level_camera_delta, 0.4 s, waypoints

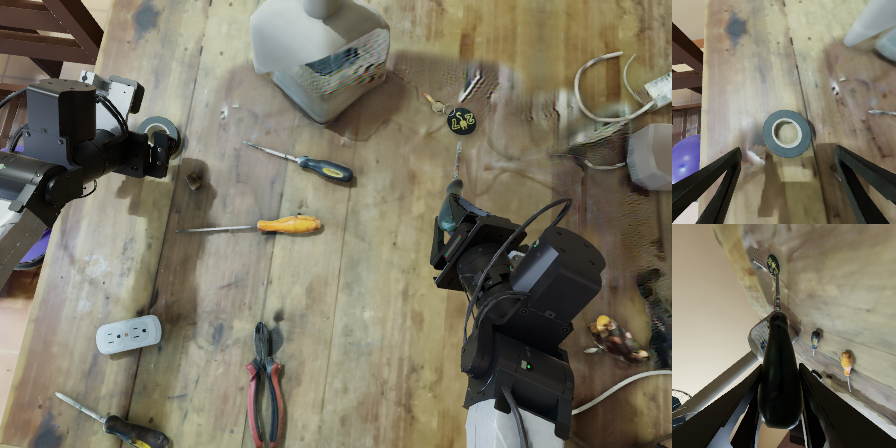R 169 548 133, -16 59 79, -34 72 -61, 35. L -286 673 284, 14 81 57, 97 0 -23, 97. Camera 744, 4 98 21, 100 -4 0

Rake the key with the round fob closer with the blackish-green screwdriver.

R529502570506496498465 L500500500500500500501
